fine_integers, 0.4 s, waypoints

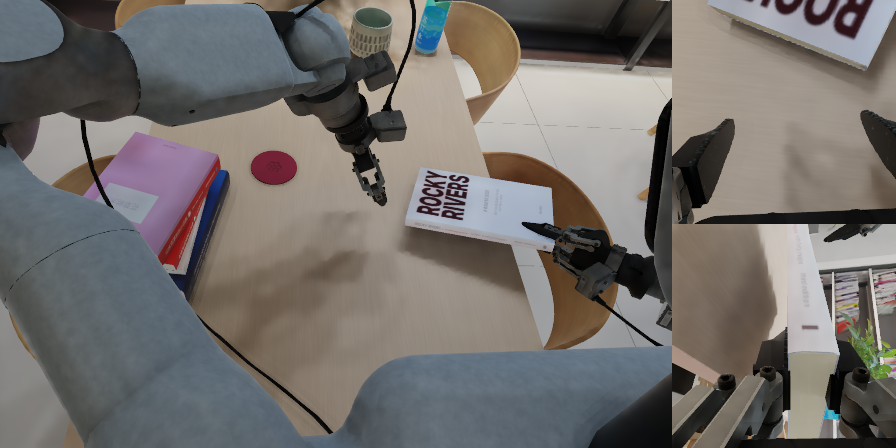R 425 -223 76, 63 75 -21, 21 9 97, 19. L 516 24 84, 7 -41 -91, -99 -14 -1, 80. Camera -25 193 693, 59 -12 -79, -7 -99 10
42488,-22305,7646,8638,20099,16955,1868,51565,2433,8369,21371,-18547,4735,7955

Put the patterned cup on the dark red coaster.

55465,-20132,9707,14365,18482,17789,0,58398,9148,11878,24392,-13581,7105,6472
